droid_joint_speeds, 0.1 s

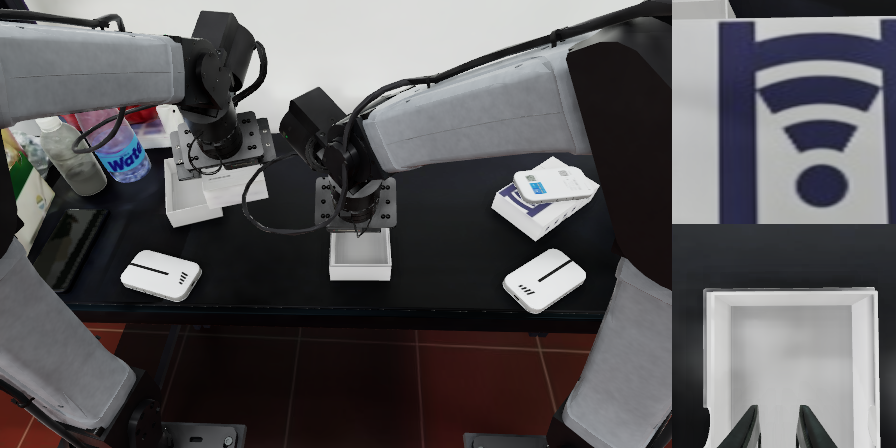R joints 44 102 64 -33 17 41, 310 1 52, 44 1 -90, 1 -100 -1, 20. L joints -12 93 65 -37 -14 -26, 378 189 100, 45 15 -88, 30 -96 -1, 86. Camera -94 -8 519, 65 6 -76, 4 -100 -4

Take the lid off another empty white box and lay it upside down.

[0.01, 0.00, 0.13, -0.22, 0.00, 0.01, 0.80, 0.00, 0.00, 0.00, 0.00, 0.00, 0.00, 0.19]
